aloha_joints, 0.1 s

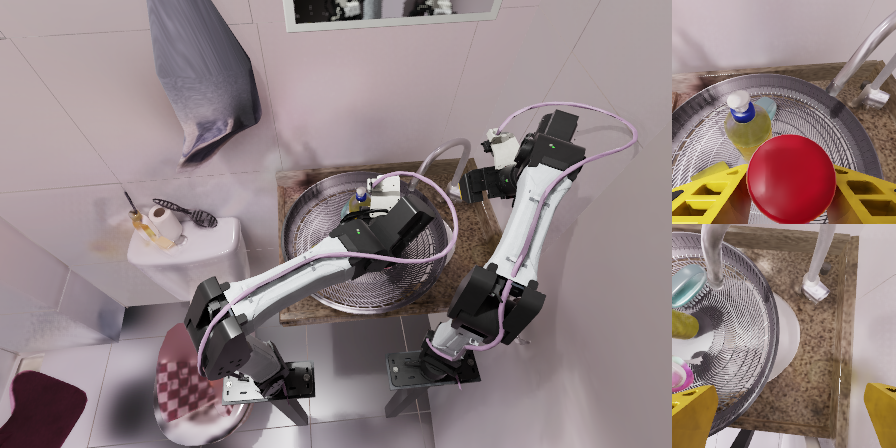R joints -34 86 99 -78 -20 -36, 300 -321 299, 52 7 -85, 12 -99 0, 87. L joints -62 82 75 -38 -41 -39, 272 -91 277, 82 -16 -54, -14 -99 8, 39. Camera -171 36 930, 54 -3 -84, -8 -100 -1
[-1.080, 1.437, 1.314, -0.669, -0.708, -0.680, 0.41, -0.586, 1.496, 1.730, -1.363, -0.346, -0.621, 0.92]

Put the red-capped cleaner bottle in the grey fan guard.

[-1.067, 1.590, 1.402, -0.602, -0.677, -0.650, 0.34, -0.586, 1.496, 1.730, -1.363, -0.346, -0.621, 0.94]
